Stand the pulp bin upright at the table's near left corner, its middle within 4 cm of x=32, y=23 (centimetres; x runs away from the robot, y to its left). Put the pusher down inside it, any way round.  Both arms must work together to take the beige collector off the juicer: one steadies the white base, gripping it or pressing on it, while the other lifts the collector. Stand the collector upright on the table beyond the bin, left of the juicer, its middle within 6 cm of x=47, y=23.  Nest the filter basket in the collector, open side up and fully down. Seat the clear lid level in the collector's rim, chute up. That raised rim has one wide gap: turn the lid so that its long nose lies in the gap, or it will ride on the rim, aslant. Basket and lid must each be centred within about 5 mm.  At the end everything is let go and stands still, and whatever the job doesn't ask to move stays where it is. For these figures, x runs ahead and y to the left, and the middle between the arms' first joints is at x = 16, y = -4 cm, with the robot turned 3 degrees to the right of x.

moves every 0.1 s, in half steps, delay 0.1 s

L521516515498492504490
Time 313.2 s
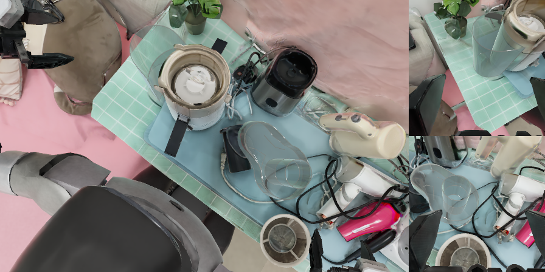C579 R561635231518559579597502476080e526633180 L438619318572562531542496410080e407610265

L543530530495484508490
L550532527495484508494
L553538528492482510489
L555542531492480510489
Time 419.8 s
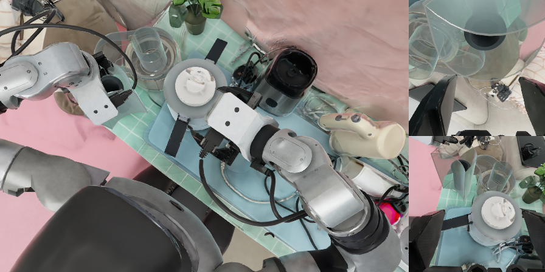C579 R500611283437558552554485583074e554599231 L446635306486595528411500455058e413587270

done
